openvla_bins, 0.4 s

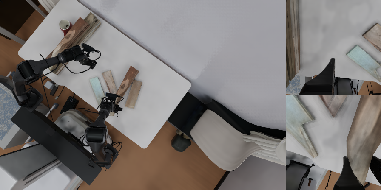R -204 88 1345, 1 11 99, 98 19 -3, 38. L -361 -208 1274, -2 10 100, 89 45 -3, 84. Camera 1443, 0 -8 -100

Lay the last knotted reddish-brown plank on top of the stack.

66 95 110 129 126 100 0 169 182 134 130 126 113 218
